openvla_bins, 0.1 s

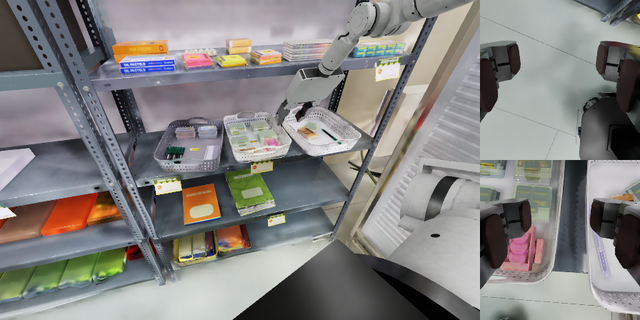R 208 -174 893, -16 33 93, 96 -15 22, 83. L -605 438 447, -13 61 79, 83 -37 42, 102. Base. Head -33 38. Camera 545, -1 -79 -61

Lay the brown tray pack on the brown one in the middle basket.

149 122 134 133 122 126 208 128 128 128 128 128 128 255 128 128 128 128 128
